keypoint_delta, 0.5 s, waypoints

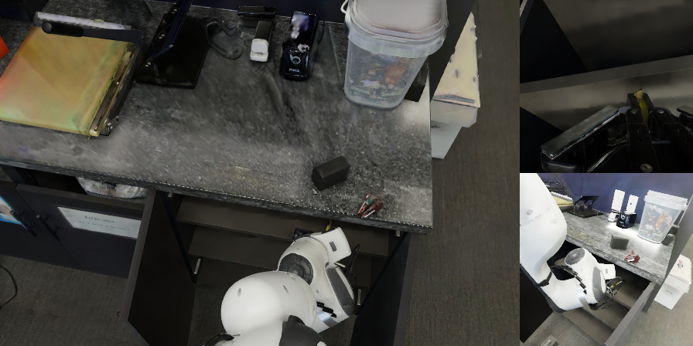R 158 1071 509, 27 79 55, -90 0 44, 8. Camera 1110, 0 83 56, 100 0 0

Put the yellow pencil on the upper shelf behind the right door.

R503511516494498506507498499
